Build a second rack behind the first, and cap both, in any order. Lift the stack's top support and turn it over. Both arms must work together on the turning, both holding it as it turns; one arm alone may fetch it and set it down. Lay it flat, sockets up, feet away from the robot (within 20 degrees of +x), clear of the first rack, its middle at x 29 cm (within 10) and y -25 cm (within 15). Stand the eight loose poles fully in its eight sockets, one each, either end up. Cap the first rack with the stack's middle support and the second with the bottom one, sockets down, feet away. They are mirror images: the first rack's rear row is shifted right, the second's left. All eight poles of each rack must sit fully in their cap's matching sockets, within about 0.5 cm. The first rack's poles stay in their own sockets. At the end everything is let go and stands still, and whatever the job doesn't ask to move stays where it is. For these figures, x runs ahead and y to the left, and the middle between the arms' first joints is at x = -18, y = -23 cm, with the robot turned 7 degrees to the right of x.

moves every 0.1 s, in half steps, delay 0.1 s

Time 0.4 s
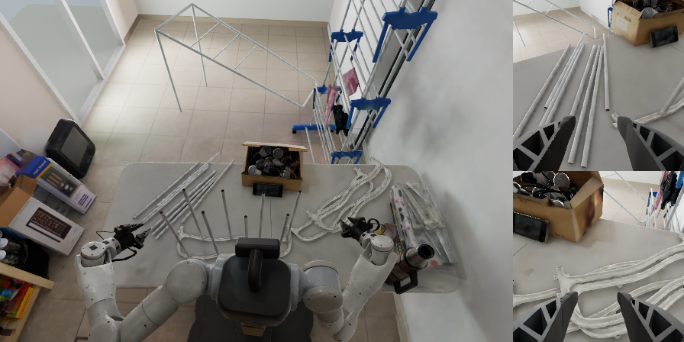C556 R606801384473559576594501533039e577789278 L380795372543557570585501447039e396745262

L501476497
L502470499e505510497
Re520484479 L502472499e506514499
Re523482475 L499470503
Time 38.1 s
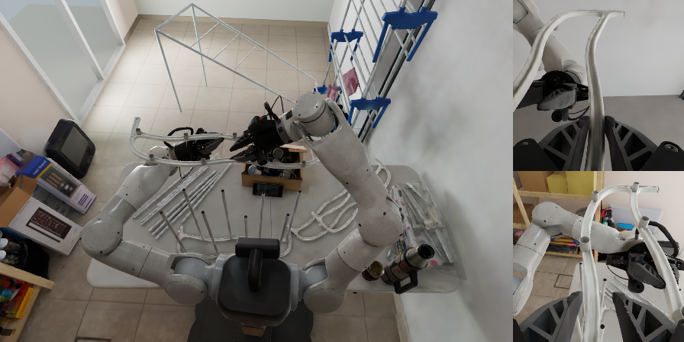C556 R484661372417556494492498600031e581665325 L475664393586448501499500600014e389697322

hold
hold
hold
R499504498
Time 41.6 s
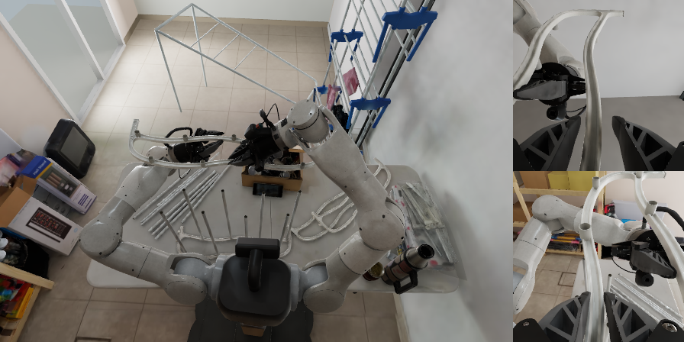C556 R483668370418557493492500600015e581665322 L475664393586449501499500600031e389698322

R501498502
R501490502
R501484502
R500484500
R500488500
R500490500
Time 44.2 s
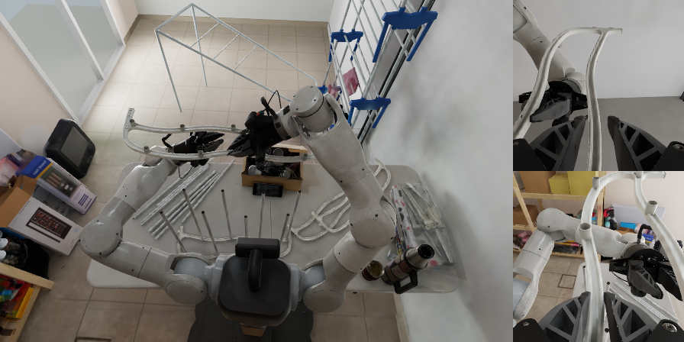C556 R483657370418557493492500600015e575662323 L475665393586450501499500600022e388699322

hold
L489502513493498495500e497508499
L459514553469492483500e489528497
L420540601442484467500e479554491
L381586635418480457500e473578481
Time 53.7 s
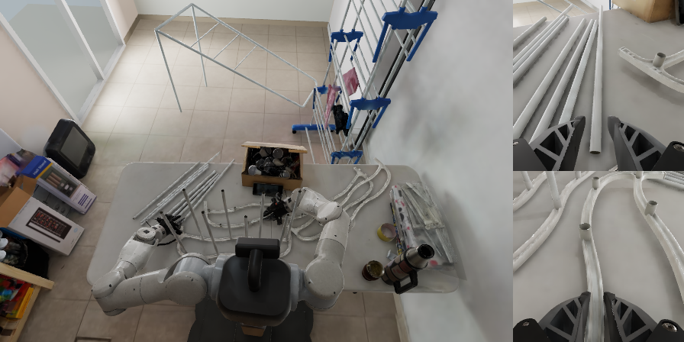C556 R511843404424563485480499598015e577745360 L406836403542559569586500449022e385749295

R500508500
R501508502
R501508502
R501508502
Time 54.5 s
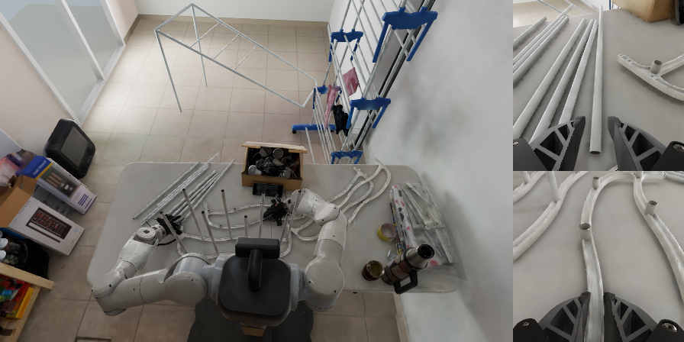C556 R511846404424563485480499598015e575748360 L406836403542559569586500449022e385749295

R499508503
R500500500
R500500500
hold
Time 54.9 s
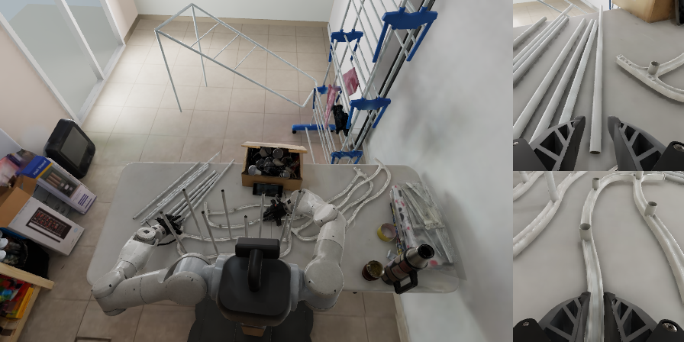C556 R511846404424563485480499598015e574749360 L406836403542559569586500449022e385749295

hold
hold
hold
R501500502500500500522
R501500502500500500522
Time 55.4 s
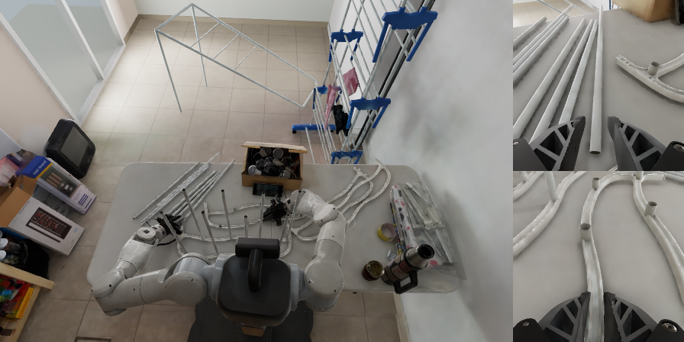C556 R511846404424563485480499598017e574749360 L406836403542559569586500449022e385749295

R500502500500500500517
hold
hold
hold
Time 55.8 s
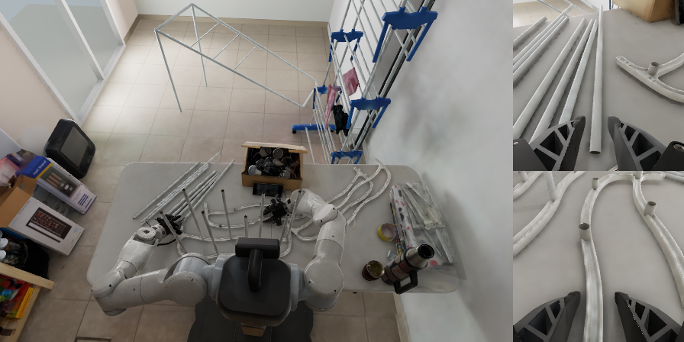C556 R511846404424563485480499598036e575749360 L406836403542559569586500449022e385749295

hold
R501480497
R501460497
R503428505
R500408504
R500438504
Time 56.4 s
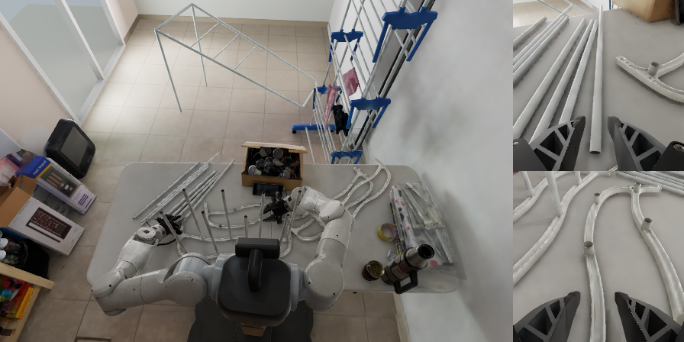C556 R511837404424563485480500598036e579742361 L406836403542559569586500449022e385749295

R499478503
hold
hold
hold
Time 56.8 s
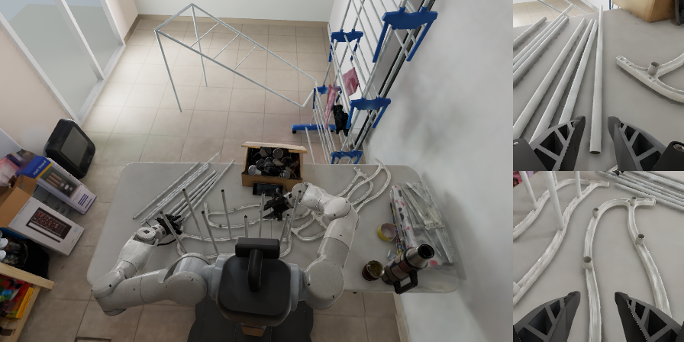C556 R511832404424563485480499598036e582737361 L406836403542559569586500449022e385749295

R500500500e502502499
R494500501498506504500e507508496
R483498503493514508500e511516491
R478500501490520510500e517524486
R472494507489524513500e521530481
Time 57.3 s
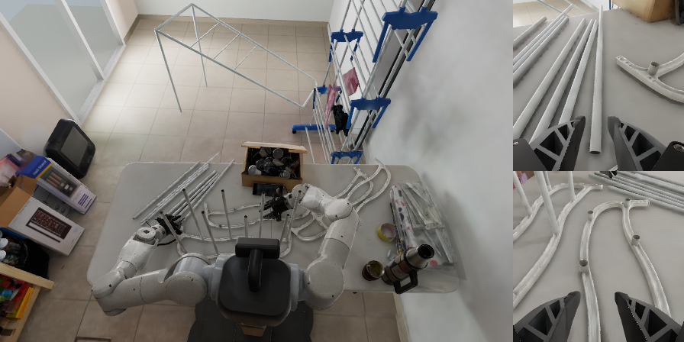C556 R509832405421560488486502599036e584739359 L406836403542559569586500449022e385749295

R474492510487528514500e526536476
R479490516484534516500e529540470
R489490520482538517500e532544463
R501488527481540515500e535544457
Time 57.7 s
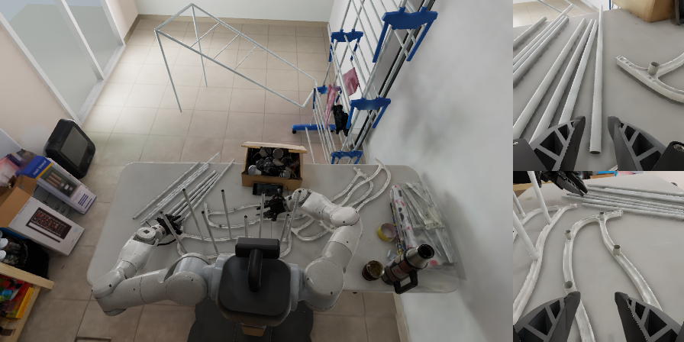C556 R505830408414552501508512599036e589746354 L406836403542559569586500449022e385749295

R518486531478542515500e537542451
R537484536477544513500e539538448
R557486539478544510500e539534443
R575488538479544507500e540530438
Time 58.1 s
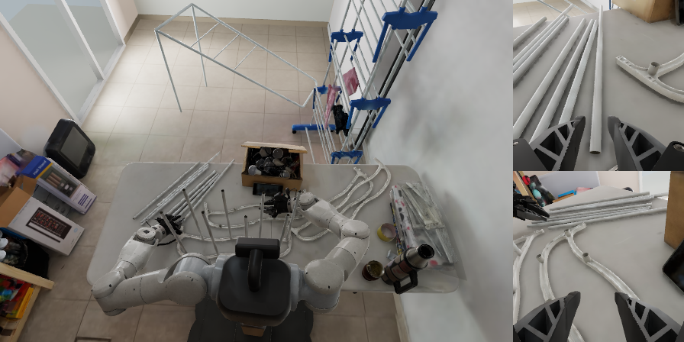C556 R511828415414546521537529589036e597754344 L406836403542559569586500449022e385749295

R591490533480544505500e539524436
R605490527480542502500e540518433
R618488520481540499500e538510434
R626486515482538497500e537504435
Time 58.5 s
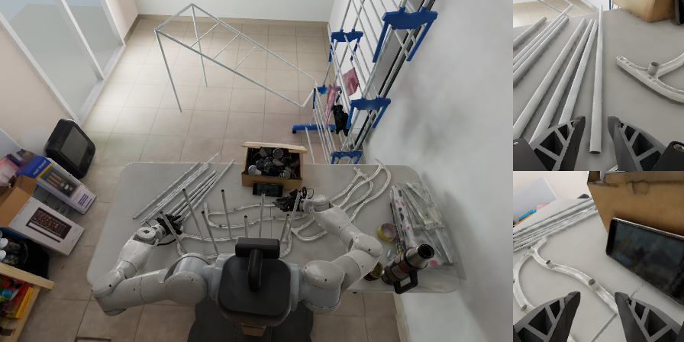C556 R531826421423550539561541568036e605758331 L406836403542559569586500449022e385749295

R628484505483534494500e531498438
R626482499484532493500e529492442
R622480492488528491500e527488446
R615478487490524490500e523484452
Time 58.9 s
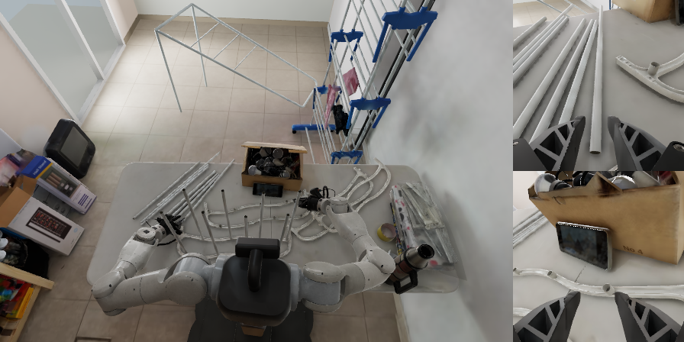C556 R557824422437559550577545545036e611757319 L406836403542559569586500449022e385749295

R602476485490520490500e520482459
R590476483490516490500e517482465
R574476485492512491500e514484471
R559478487495510491500e510486478
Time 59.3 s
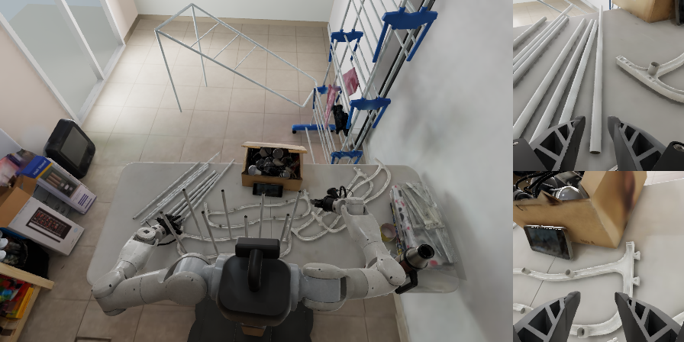C556 R578819419448568552586542530036e616754311 L406836403542559569586500449022e385749295

R542484490496508493500e509490483
R524490493498504497500e504494491
R510496497e501498497
hold
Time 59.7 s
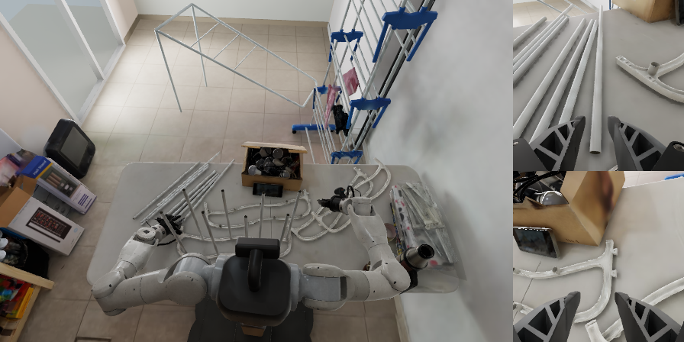C556 R585817417453571553588539526036e617752308 L406836403542559569586500449022e385749295

hold
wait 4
R504500511502502496500e498508504
R517496541511510491500e487524510
R537490578522520485500e475546517
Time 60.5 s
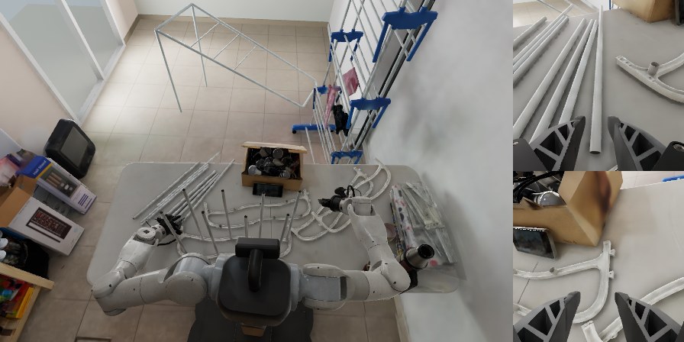C556 R586816419456571555590536525036e616754308 L406836403542559569586500449022e385749295

R565482601529532479500e461564520
R593476606533548477500e447578521
R622480589531560478500e435584519
R645496553526568481500e422584517
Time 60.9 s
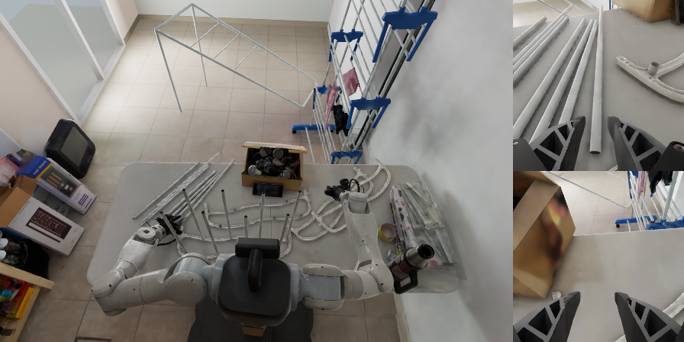C556 R603813439487562577599516504036e607767312 L406836403542559569586500449022e385749295

R659520508517576486500e415578512
R656548462507578489500e412570507
R635568425498572492500e416558502
R603578406494562497500e426544499
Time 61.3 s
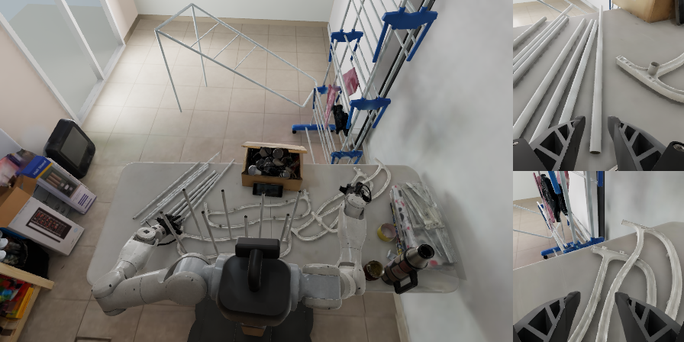C556 R635818438538553576588504453036e591782314 L406836403542559569586500449022e385749295

R570570414492548498500e442532499
R538548441493528500500e465518499
R512520477498510501500e486506499
R503504494
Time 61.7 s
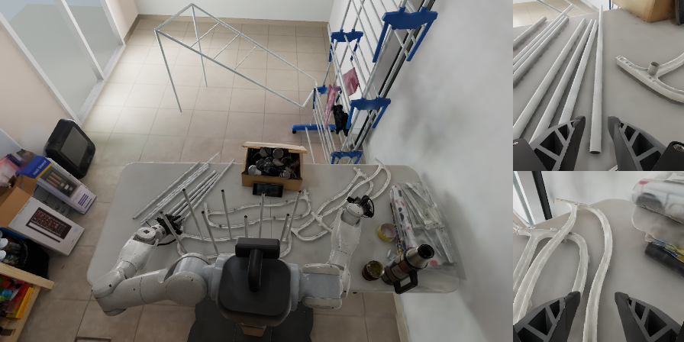C556 R648829424559555559571499430036e580788314 L406836403542559569586500449022e385749295

hold
hold
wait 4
L501502502
L502506503
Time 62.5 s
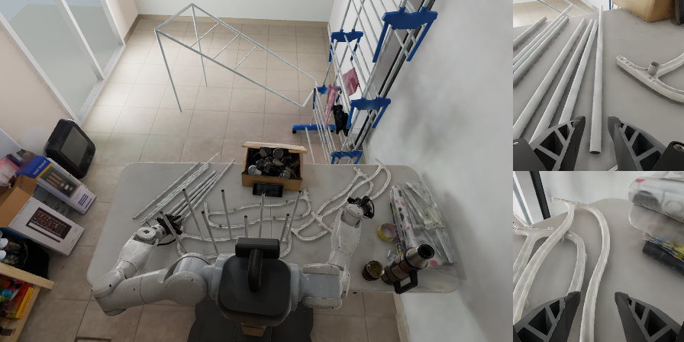C556 R648830423559555559571500429036e580788314 L406836403542559569586500449022e385749296

L502510503500502500500
L501510502
L500508504
L502510503
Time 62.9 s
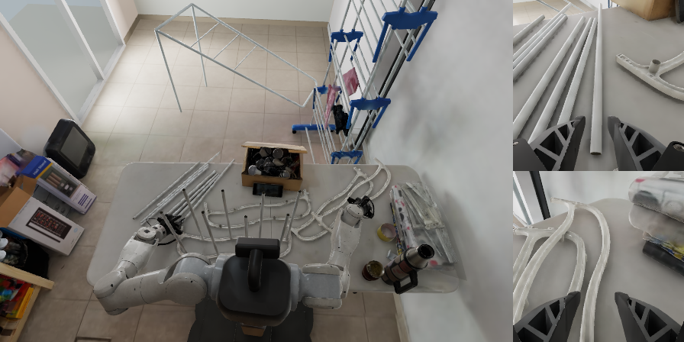C556 R648830423559555559571500429036e580788314 L407837403542559569585500448022e385751296

L503508501
L503508501502502499500
L502508503
L500510504
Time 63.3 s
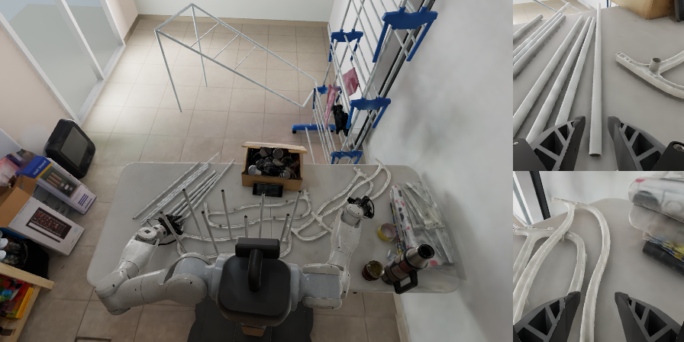C556 R648830423559555559571500429036e580788314 L407839404543558569585500447022e386753296

L503508505
L504510502
L502510503
L501508502
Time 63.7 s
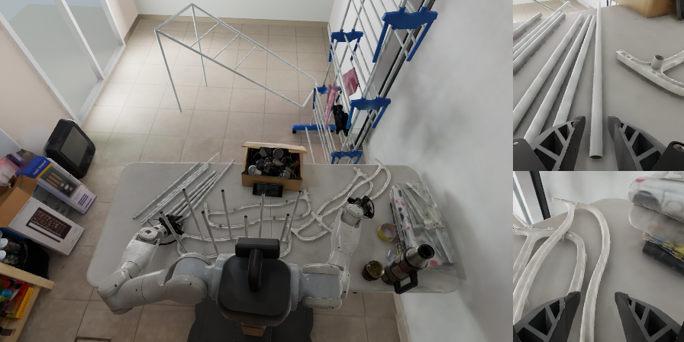C556 R648830423559555559571500429036e580788314 L407841405543558569585500447022e387755297

L501508502
L503510501
L502510499
L500510500
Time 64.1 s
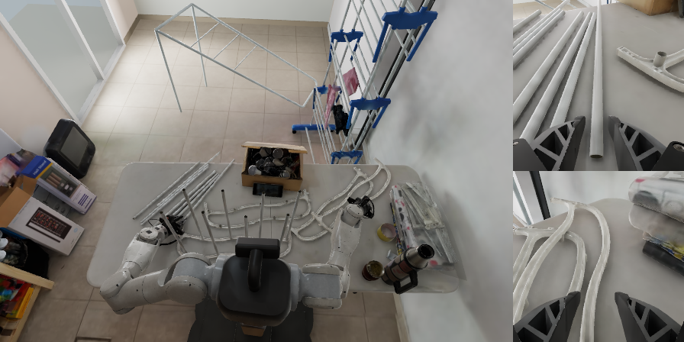C556 R648830423559555559571500429036e580788314 L407842405543558569585500447022e388757297

L501510502
L503510501
L503510501
L502510499
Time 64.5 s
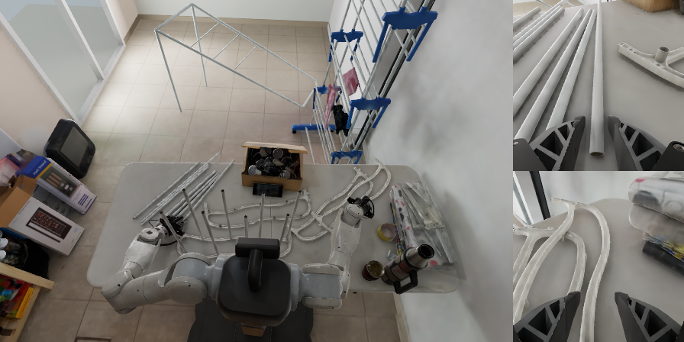C556 R648830423559555559571500429036e580788314 L407844405543558569585500447022e389758298

L500508500
L501510502
L503510501
L502510499
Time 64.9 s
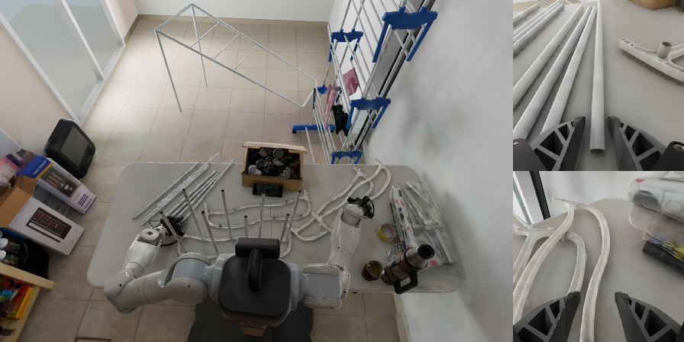C556 R648830423559555559571500429036e580788314 L407846405543558569585500447022e389760298

L502510499
L502512499
L502516496
L500500500500500500500
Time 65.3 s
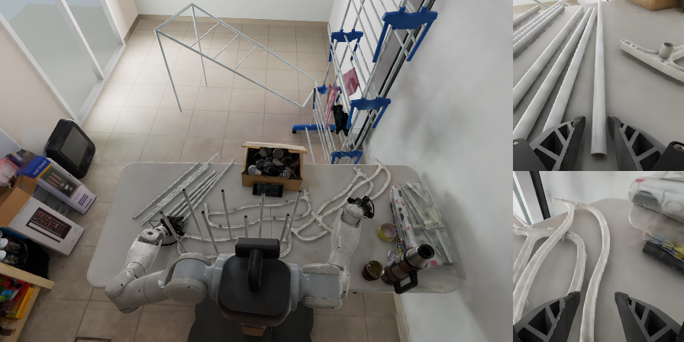C556 R648830423559555559571500429036e580788314 L407846406543557570585501447022e390761298

L500500500
hold
hold
hold
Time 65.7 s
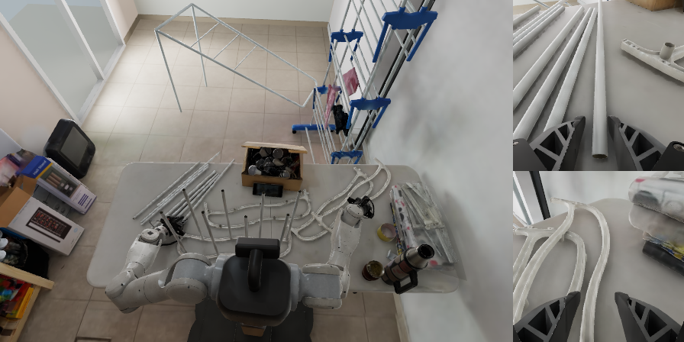C556 R648830423559555559571500429036e580788314 L407846406543557570585501447022e390761299

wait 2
L500502500496500500500
L500502500496500500478
L501502497498502501478
L501502497500500500489
L499502498500500500489
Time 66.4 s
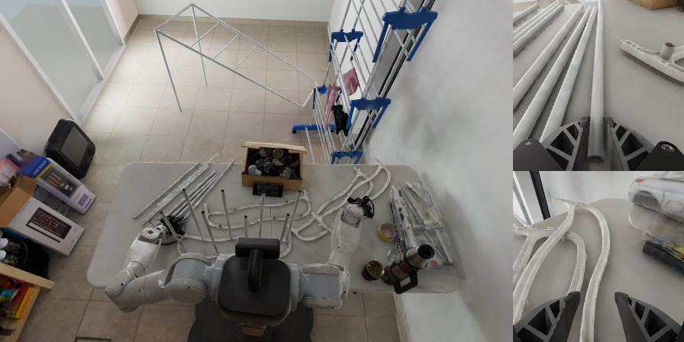C556 R648830423559555559571500429036e580788314 L408846406543558569585500447012e390760299

L499502498500500500489
L499486498
L499472498
L502432503
L503402505
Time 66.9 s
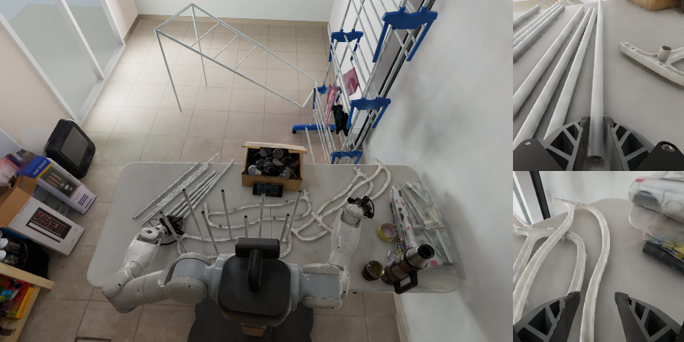C556 R648830423559555559571500429036e580788314 L407843405543559568585500447012e388756298

L507390505
L512396500
L512442500
L509484500
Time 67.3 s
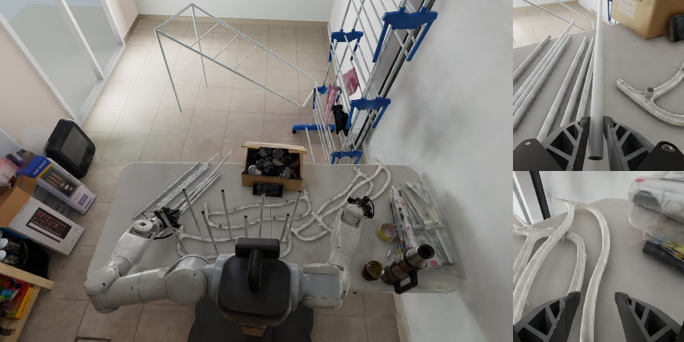C556 R648830423559555559571500429036e580788314 L407823406543559569585500447012e382740296

L504498500
L504494502
L502494503
L502494503
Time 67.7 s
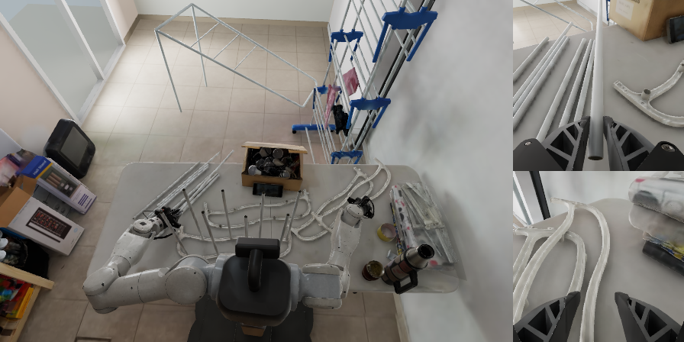C556 R648830423559555559571500429036e580788314 L407822406543559568585500447012e382739296

L501496502
L501496502
hold
hold
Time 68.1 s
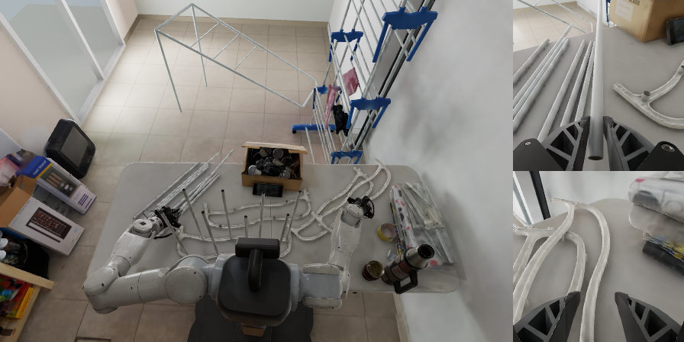C556 R648830423559555559571500429036e580788314 L407822406543558569585500447012e382739296

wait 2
L493494511504502507490e498494508
L470476545513504523490e495482528
L442444588529508543490e491462553
L427396627546514561490e492444571
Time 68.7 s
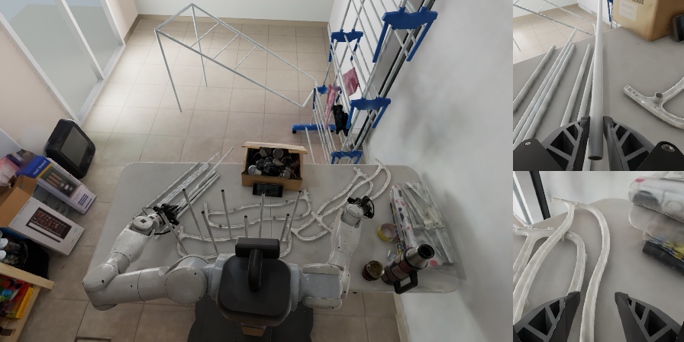C556 R648830423559555559571500429036e580788314 L403818412538558572583514445012e382736300

L433346649559520570490e499426583
L459296657568528571490e509410589
L494258646573534571490e522396587
L530236621573540567490e534392575
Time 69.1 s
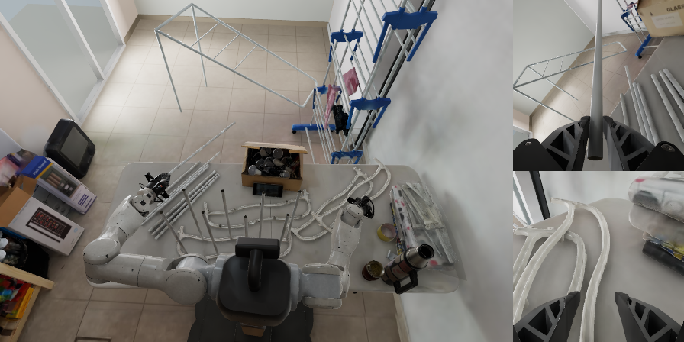C556 R648830423559555559571500429036e580788314 L394782443528536589551573454012e383720316

L565240585568544558490e543394563
L582268550557542551490e547402547
L584312521544538541490e546416531
L567362505531528531490e539436519
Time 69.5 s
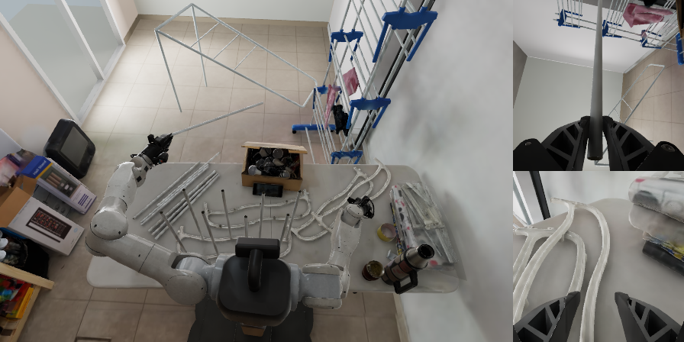C556 R648830423559555559571500429036e580788314 L409731458549509587505599487012e391700329

L538422499515516519490e524462509
L513470499507506508490e511486503
L498494501
hold
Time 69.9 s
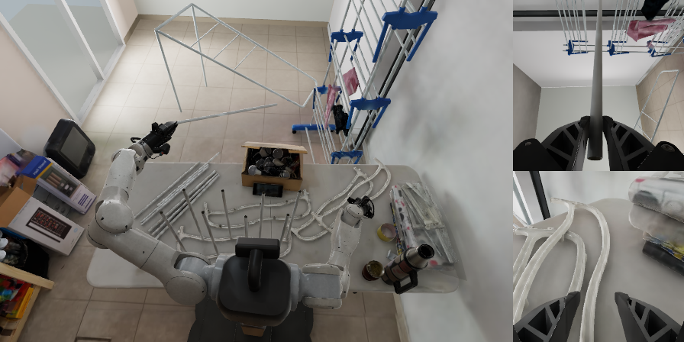C556 R648830423559555559571500429036e580788314 L417717458557505582494600498012e396692331

hold
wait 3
L512492500500502504490e505494501
L543470503505510513490e516482507
L593440505512520525490e530468515
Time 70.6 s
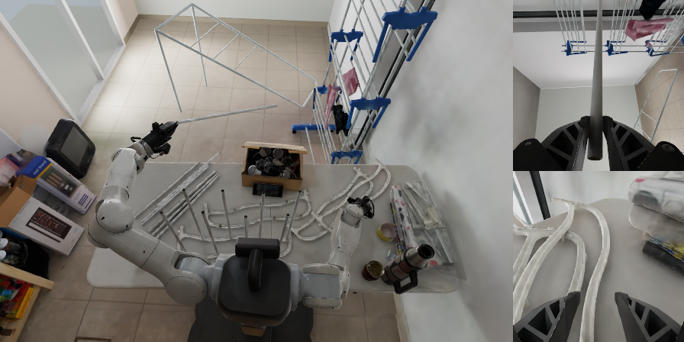C556 R648830423559555559571500429036e580788314 L418716459558507581490600499012e397691332

L637418502518530536490e546454520
L677408491523538544490e561444523
L707410476527544551490e575438522
L733424457528548558490e590436520
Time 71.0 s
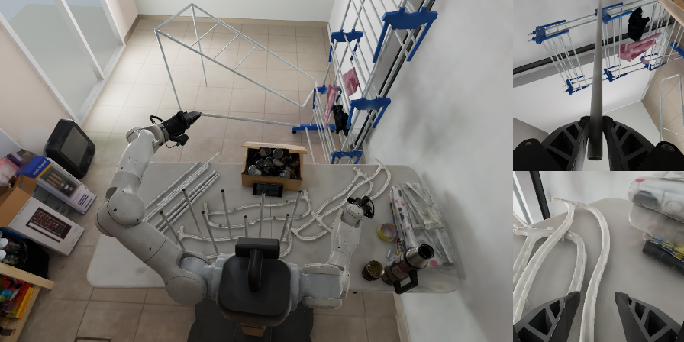C556 R648830423559555559571500429036e580788314 L450701458572516567463591517012e408682336

L747446437530552561490e601438516
L753470418531554563490e613444512
L745498401530554564490e619452506
L731522389530556564490e622462499
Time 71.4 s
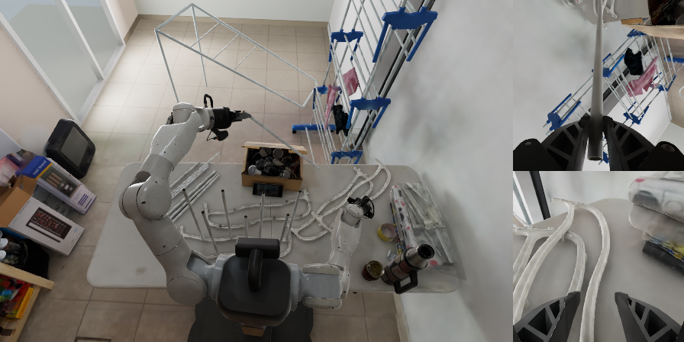C556 R648830423559555559571500429036e580788314 L502694443580541543441560554012e430669339

L707544382528554560490e621472493
L677560383526548554490e612482487
L648570388523544549490e603492483
L620572399520540544490e591500485
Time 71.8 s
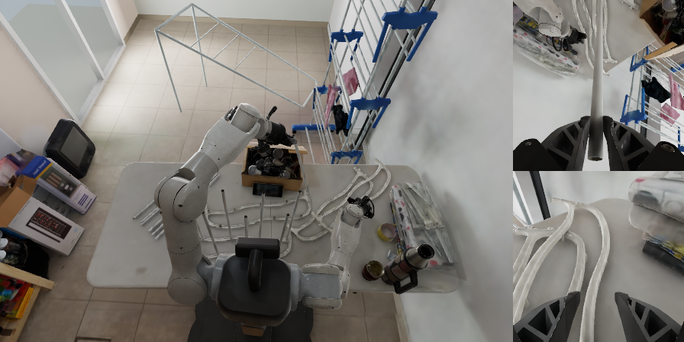C556 R648830423559555559571500429036e580788314 L543705419569568525449521584012e454664338

L589562417516532537490e574504485
L562546439512524525490e552504486
L535526464507514512490e530502492
L511506487502504503490e509500495
